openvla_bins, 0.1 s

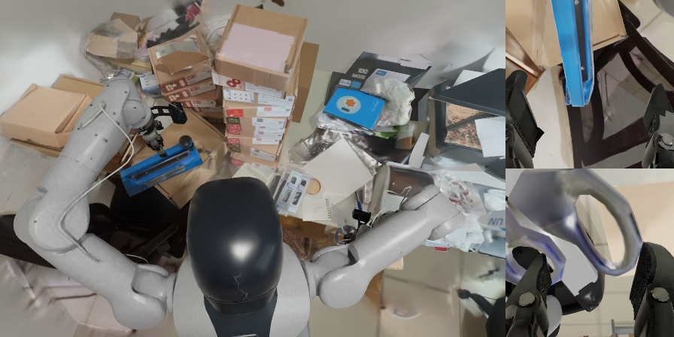R 430 314 1215, 4 27 96, 95 28 -12, 68. L -304 -82 921, 4 33 94, 44 84 -32, 85. Camera 1273, -1 -35 -94

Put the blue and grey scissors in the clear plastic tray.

127 131 117 128 128 128 106 128 128 128 128 128 128 181
